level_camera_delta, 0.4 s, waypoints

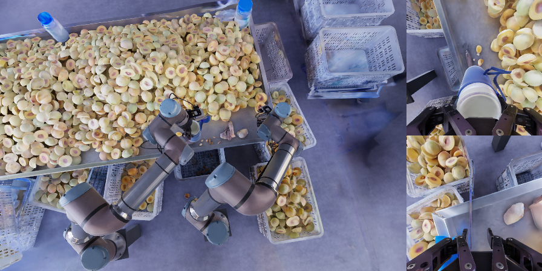R 375 1272 333, -1 100 -3, -99 -1 16, 45. L -58 1094 283, 26 97 -3, 11 0 99, 83. Camera 1354, 0 98 22, 100 0 0

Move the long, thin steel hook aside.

R497490501500500500501 L350481509500500500460
